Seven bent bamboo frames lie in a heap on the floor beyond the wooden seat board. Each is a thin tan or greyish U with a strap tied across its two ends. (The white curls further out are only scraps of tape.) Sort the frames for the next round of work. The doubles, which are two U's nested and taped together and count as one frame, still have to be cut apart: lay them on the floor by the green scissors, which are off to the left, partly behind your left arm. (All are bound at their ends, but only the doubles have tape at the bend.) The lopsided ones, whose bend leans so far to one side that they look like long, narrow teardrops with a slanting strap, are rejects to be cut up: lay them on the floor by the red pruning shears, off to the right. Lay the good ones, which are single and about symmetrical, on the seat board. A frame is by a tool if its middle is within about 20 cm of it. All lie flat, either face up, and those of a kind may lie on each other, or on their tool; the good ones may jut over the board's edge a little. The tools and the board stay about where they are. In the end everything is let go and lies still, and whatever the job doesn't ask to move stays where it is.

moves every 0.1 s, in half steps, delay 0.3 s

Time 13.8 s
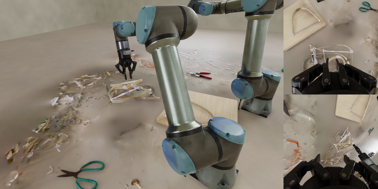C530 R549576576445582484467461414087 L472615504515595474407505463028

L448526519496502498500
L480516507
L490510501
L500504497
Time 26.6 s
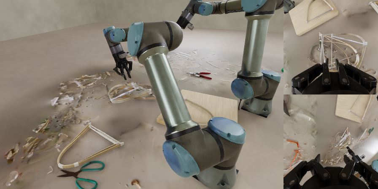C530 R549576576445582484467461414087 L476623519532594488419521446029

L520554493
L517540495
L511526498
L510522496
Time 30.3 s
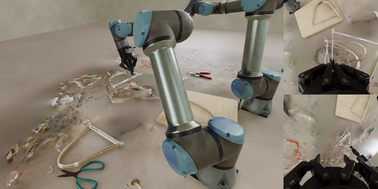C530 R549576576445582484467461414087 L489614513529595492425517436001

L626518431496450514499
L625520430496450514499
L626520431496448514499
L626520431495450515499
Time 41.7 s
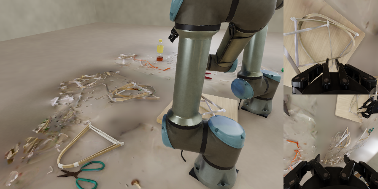C530 R549576576445582484467461414087 L560636468496600503400496499028

L498438501500498500500
L496412501500494500500
L451412514499472498500
L408434523497450497500
L370474532496432495500
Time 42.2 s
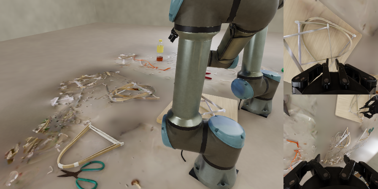C530 R549576576445582484467461414087 L559627468495600502400495498028

L366498533496426495500
L361514532496424493500
L362512534496422493500
L362514534496424493500
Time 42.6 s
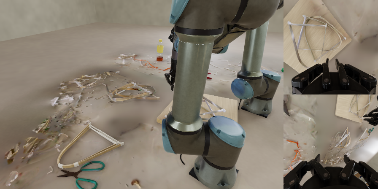C530 R549576576445582484467461414087 L539619473497600499408497462028

L362514534495422494500
L360516535495424494500
L360516535495422494500
L362522534495424494500
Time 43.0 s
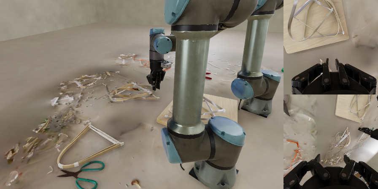C530 R549576576445582484467461414087 L514622479503600497437499422028

L362526534495426494500
L379532529496434495500
L393534527496442495500
L430528517497460497500
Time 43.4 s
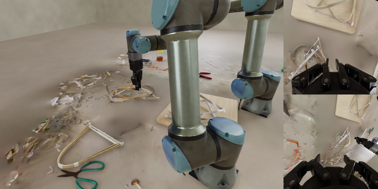C530 R549576576445582484467461414087 L488625486509600496482498402028

L452522513499474498500
L483510505500488500500
L493504504
hold
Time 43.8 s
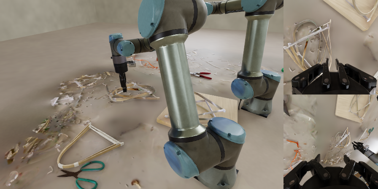C530 R549576576445582484467461414087 L473630489511599497510496401028

hold
L500512500
L501524502
L504550499499500498500
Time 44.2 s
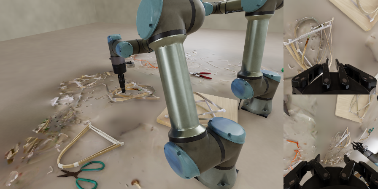C530 R549576576445582484467461414087 L472631490511599498513496401028

L506566498
L507566496
L509554498
L507538499
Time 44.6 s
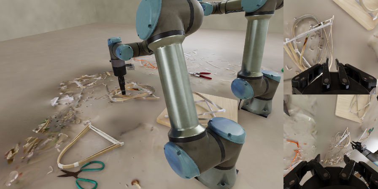C530 R549576576445582484467461414087 L472638490512599497513496401028

L506530500
L503516500
L503508500
hold
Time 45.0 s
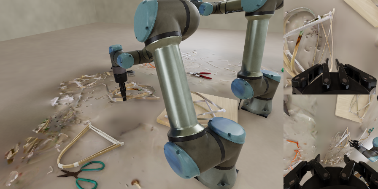C530 R549576576445582484467461414087 L473646489512599497513496401028

hold
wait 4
L500500500500500500472
L500500500500500500472
L500500500500500500474
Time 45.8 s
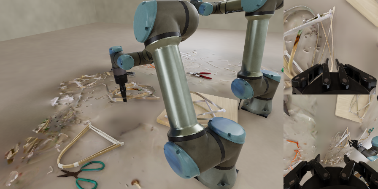C530 R549576576445582484467461414087 L473647489512599497513496401028

L500500500500500500489
L500500500500500500493
L500500500500500500493
L500482500500500500493
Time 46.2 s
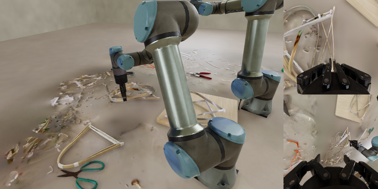C530 R549576576445582484467461414087 L473647489512599497513496401007

L500466500
L500432500
L500408503
L500414503
L498434504
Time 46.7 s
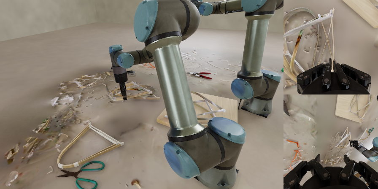C530 R549576576445582484467461414087 L473642489512599497513495401007

L498466501
L498480501
L498494501
L498494501
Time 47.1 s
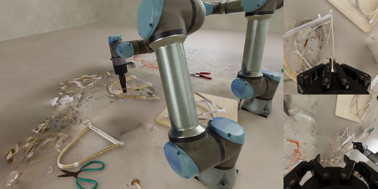C530 R549576576445582484467461414087 L473630489512599497513495401007

L498494501
L498496501
L500496500
hold
hold
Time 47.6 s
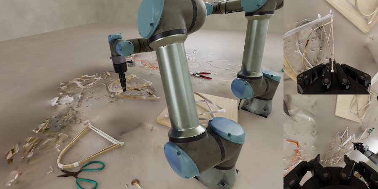C530 R549576576445582484467461414087 L473629489512599497513495401007

hold
hold
L500502484
L498502470
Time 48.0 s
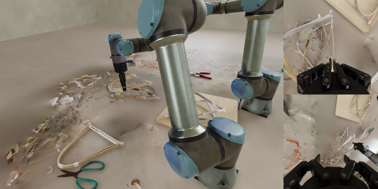C530 R549576576445582484467461414087 L473629489512599497513496401007

L494502430501502502493
L493502402500504503493
L493502368501504504493
L492502355501504504493
L491502345501504504493
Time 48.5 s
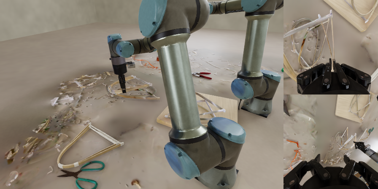C530 R549576576445582484467461414087 L473630478511599497512496401007

L490504346500506506493
L490504346500506506493
L491504345500506506493
L491504345501504504493
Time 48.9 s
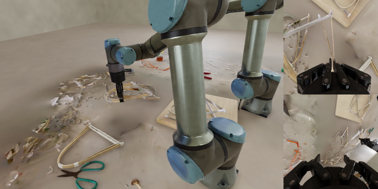C530 R549576576445582484467461414087 L471630451508600497509496400007

L491504345501504504493
L491504345501506504493
L493504347500506506493
L493504347500506506493
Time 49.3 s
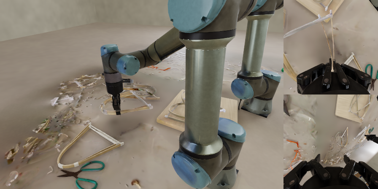C530 R549576576445582484467461414087 L470631422505600497506497400007

L491504345500504506493
L491504345501506504493
L491504345501504504493
L493504347501506504493
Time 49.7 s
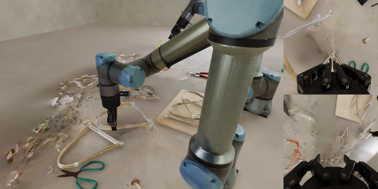C530 R549576576445582484467461414087 L468632394502600497502497400007

L491504345500504506493
L493506344500506506493
L494508345500504506493
L495534371
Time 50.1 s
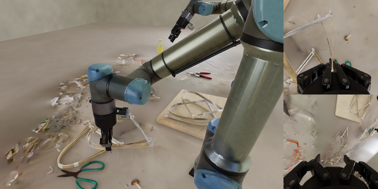C530 R549576576445582484467461414087 L467632365499600498499498400007

L497562396500504503493
L498574446
L500566476
L501548502
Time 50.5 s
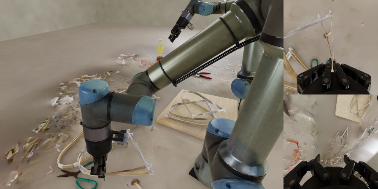C530 R549576576445582484467461414087 L465637341496600498497498400007

L503536500
L503518500
L502508499
hold
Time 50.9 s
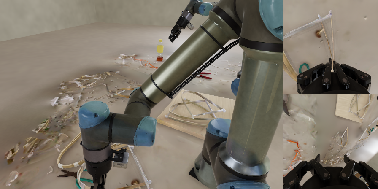C530 R549576576445582484467461414087 L465647338495600498496498400007

hold
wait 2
L500502500502500499521
L500500500502500499521
L500500500500500500521
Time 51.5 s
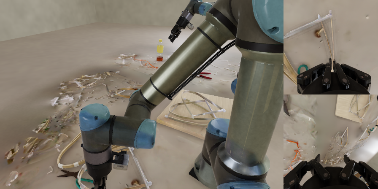C530 R549576576445582484467461414087 L465648338495600498496498400007

L500500500500500500510
hold
hold
hold
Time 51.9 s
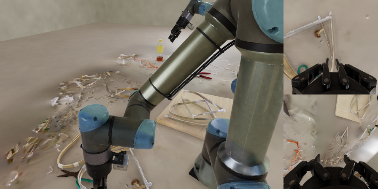C530 R549576576445582484467461414087 L465648337496600498495498400028

hold
R491508492500500497460 L500486500
R481518485502498496460 L501472502
R457542463506494489460 L501430502
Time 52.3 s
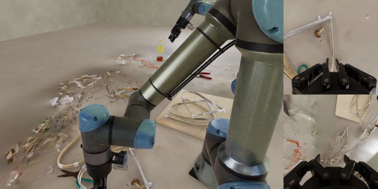C530 R549576576445582484467461414087 L465648338496600499496498400028

R439560449508490485460 L501402502
R418578431511488479474 L500368503
R410586428511486477481 L498358501
R403592420513486475494 L498360501
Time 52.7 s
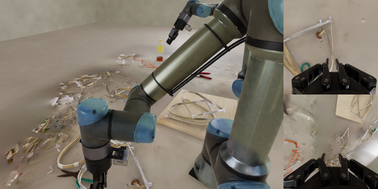C530 R543582570450585485468466412047 L466638338496600499495498400028

R403590423513486475500 L497374500
R401590422514486477500 L499412498
R403588423514486477500 L497442500
R401590422514486477500 L500476500
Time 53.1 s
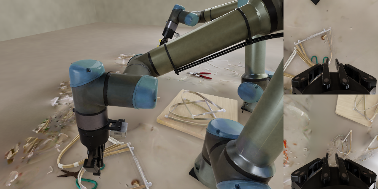C530 R526598556465593488472478407028 L466613338496600499495498400028

R403588423514486474500 L500488500
R401588422514486474500
R400586420513486475500
R408578426511486479500
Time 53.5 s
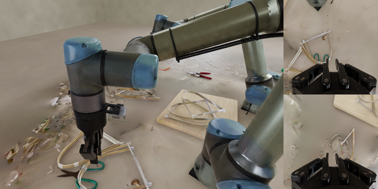C530 R508614542481598495478490403028 L465606338496600499496498400028

R416568432511488479500
R442546452508492485500
R460530466505494490500
R484512488
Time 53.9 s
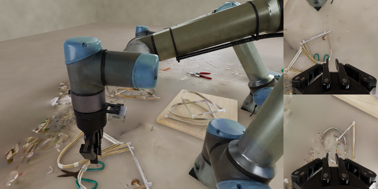C530 R491629528495600501486501401028 L465605338496600499496498400028

R492506494
hold
hold
R500512500
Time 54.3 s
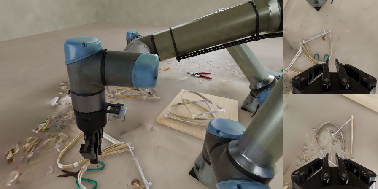C530 R485632524499600503489503401028 L465605338496600499496498400028

R502522499
R502548499503500500500
R503564497
R502564499
R503552500
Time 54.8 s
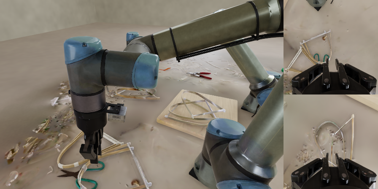C530 R485636524499600504489504401028 L465605338496600499496498400028

R501538502
R501530502
R501516502
R501508502
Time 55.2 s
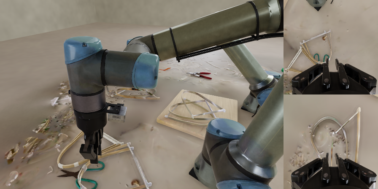C530 R486646524499600505489505401028 L465605338496600499496498400028

hold
hold
hold
R501500502500500500472
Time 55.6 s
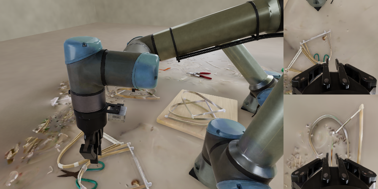C530 R486648524499600505489505401028 L465605338496600499496498400028

R500500500500500500472
R500500500500500500473
R500500500500500500490
hold
hold
